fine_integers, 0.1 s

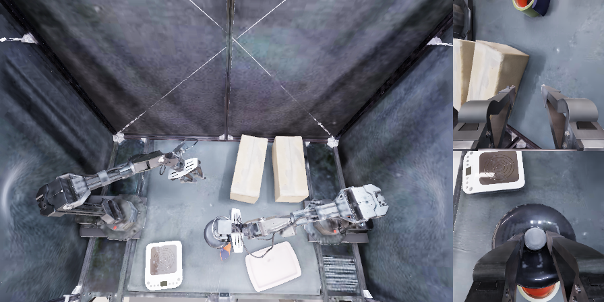R -77 27 183, -3 72 -69, 100 6 1, 24. L 134 115 201, -7 -58 -81, -16 81 -56, 35. Camera -176 11 1143, 43 -1 -90, 2 -100 2
-7695,2741,18319,-16890,-17976,-7300,2450,13396,11508,20107,2024,-28759,9081,3529

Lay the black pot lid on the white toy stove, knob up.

-9728,5702,18726,-16314,-18102,-7387,0,14390,10924,20496,679,-28988,9579,3624
